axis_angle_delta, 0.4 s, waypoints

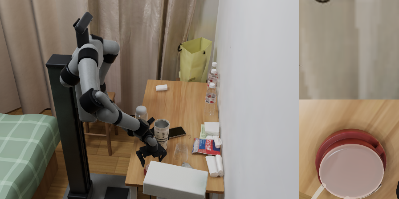R 345 -262 66, -1 1 -100, 87 50 0, 89. L 391 -97 64, 86 -52 -2, -52 -86 1, 70. Camera 474 -1535 1319, -9 82 -56, 99 11 0

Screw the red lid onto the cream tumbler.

right position: 0.4 -0.1 0.2; rotation: -0.14 -0.87 -0.47 0.7; gripper: 9.0
left position: 0.2 -0.1 -0.5; rotation: -0.34 -0.81 -0.47 0.7; gripper: 3.0
